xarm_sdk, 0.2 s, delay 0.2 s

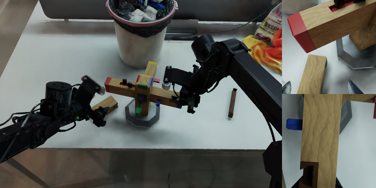R 400 -104 141, 7 35 -93, 98 -20 -1, 32. L 381 161 120, 68 -44 -59, -56 -82 -5, 64. Camera -2 12 716, 58 2 -81, 6 -100 2
right.set_servo_cartesian([400.0, -103.7, 141.2, -179.7, -21.1, 78.6])
right.set_gripper_position(307)
left.set_servo_cartesian([381.3, 160.9, 120.3, -175.6, -54.0, -38.0])
left.set_gripper_position(616)

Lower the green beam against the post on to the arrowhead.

right.set_servo_cartesian([400.1, -103.7, 141.1, -179.7, -21.1, 78.5])
right.set_gripper_position(174)
left.set_servo_cartesian([383.0, 187.8, 94.4, -178.3, -47.8, -44.0])
left.set_gripper_position(623)
